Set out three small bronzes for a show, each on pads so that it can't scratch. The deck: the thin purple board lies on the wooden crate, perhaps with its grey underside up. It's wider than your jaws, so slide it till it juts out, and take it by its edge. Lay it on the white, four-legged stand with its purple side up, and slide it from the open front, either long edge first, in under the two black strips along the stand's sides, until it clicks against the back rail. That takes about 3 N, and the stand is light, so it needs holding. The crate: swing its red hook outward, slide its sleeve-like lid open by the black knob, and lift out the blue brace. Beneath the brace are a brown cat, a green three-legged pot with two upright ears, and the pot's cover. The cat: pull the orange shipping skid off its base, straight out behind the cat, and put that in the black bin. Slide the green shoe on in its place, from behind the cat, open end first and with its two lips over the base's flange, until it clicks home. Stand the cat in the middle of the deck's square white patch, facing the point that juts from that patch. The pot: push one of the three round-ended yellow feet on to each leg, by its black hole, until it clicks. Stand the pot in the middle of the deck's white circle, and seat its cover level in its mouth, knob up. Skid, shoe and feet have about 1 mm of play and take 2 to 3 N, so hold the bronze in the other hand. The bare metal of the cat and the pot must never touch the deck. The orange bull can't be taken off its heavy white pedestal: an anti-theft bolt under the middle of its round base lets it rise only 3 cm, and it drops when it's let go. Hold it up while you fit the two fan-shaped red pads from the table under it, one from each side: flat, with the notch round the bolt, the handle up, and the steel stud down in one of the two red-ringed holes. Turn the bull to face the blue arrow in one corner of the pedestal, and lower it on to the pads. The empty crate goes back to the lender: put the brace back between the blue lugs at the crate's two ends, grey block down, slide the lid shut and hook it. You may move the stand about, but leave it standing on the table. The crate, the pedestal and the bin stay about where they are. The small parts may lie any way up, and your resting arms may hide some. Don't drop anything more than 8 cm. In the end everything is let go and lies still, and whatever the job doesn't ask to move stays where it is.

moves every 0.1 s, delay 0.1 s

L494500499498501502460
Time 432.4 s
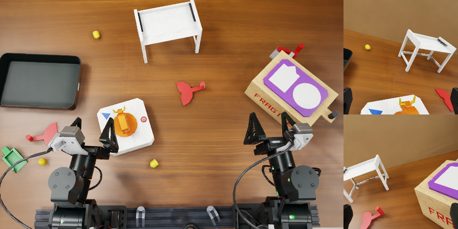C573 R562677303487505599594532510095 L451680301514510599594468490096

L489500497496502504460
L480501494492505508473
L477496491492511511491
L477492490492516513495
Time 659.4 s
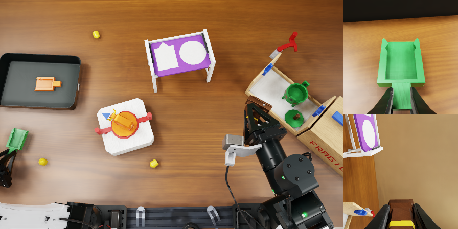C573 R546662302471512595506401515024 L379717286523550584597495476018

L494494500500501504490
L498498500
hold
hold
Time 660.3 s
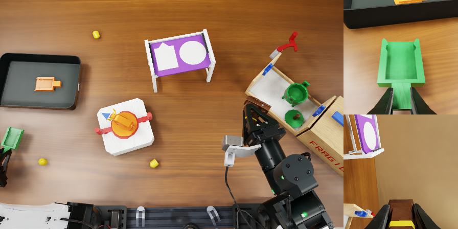C573 R544663301468514594505401516024 L378714286521550584597500475018

R492507502499498498490 L541486516510510501490
R501503503 L533486515510508501490
R503504502499502498490 L533483516512508501490
R503505502499502498490 L536481517513508501490
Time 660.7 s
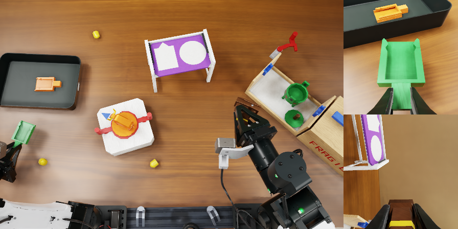C573 R540664301463515592503402517024 L387711290528547584594505466018

R503505502499502498490 L541478520514510501490
R503505502499502498490 L541477520515510502490
R502504502 L540477520516510502490
R501504501 L538479519515510502490
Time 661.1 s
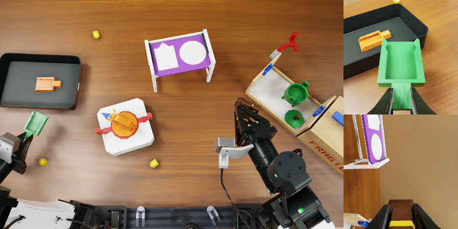C573 R540664301464516592503402518024 L399704296536539585589514456018

R501503500 L538479518515510501490
L540478517514510500490
L539479516513509498490
L540479515513509497490
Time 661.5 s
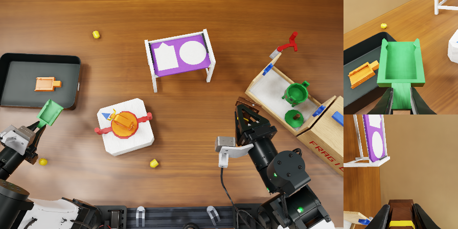C573 R541665302466516592502402518024 L410697303544530585581528448018

L542480514512509495490
L542482511510509493490
L543483509507510491490
L544484508506511490490
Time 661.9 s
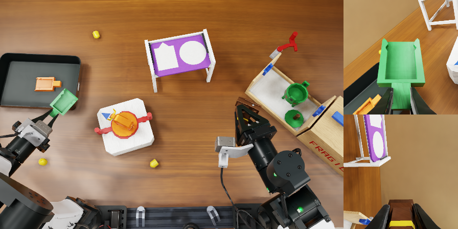C573 R541665302466517592502402518024 L421690309551521583570546445018

L542487507504511489490
L544492507501510487490
L546499508498510487490
L539506504491508483490
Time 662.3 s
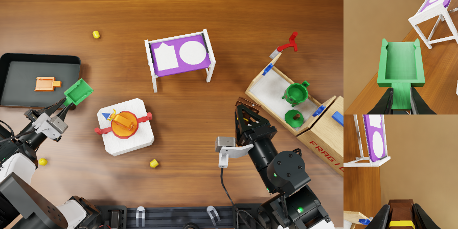C573 R541665302466516592502402518024 L433683315561510579557564448018

L536506503489508484490
L535504505494508489490
L534505505495507492490
L533505508495507493490
